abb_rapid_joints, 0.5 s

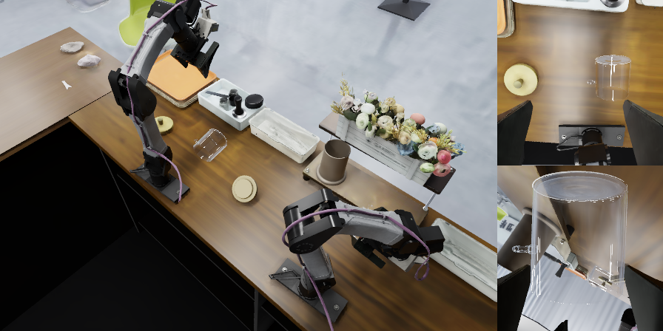R joints -45 72 46 -60 -38 45, 211 -345 125, 48 40 -78, -87 9 -49, 86. L joints 12 85 111 -88 5 9, 271 356 311, 47 0 -88, 2 -100 1, 87. Camera -430 -443 1092, 49 40 -78, 63 -78 -1
T_ROB_R: MoveAbsJ [-45.2,72.1,45.7,-59.7,-38.3,45.4], vmax, fine, tool0;
T_ROB_R: g_MoveTo 86.0;
T_ROB_L: MoveAbsJ [11.7,85.4,110.6,-88.0,5.4,9.3], vmax, fine, tool0;
T_ROB_L: g_MoveTo 87.0;

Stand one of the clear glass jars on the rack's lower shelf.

T_ROB_R: MoveAbsJ [-59.3,83.5,53.8,-68.7,-44.5,75.7], vmax, fine, tool0;
T_ROB_R: g_MoveTo 45.5;
